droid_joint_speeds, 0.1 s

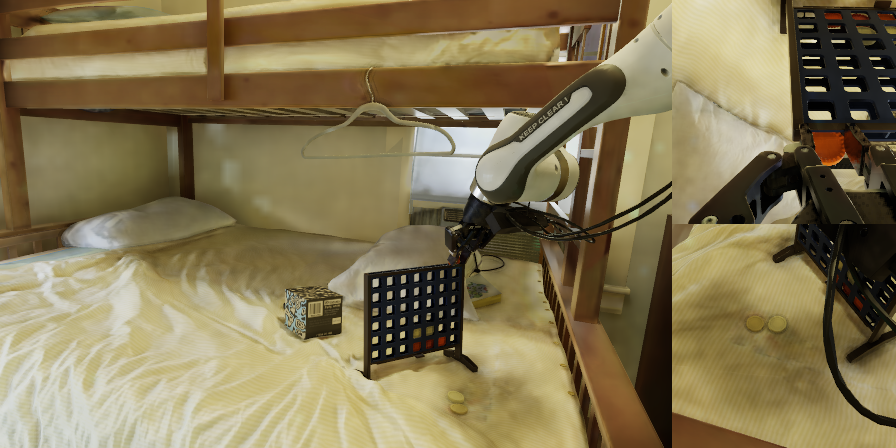R joints -23 15 3 -118 1 158 -3, 651 -243 325, 42 -14 -90, 30 95 -1, 30. Camera 189 596 572, 71 -68 -19, -69 -72 4

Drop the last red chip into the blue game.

[0.00, -0.01, 0.00, -0.01, 0.00, -0.01, 0.00, 1.00]
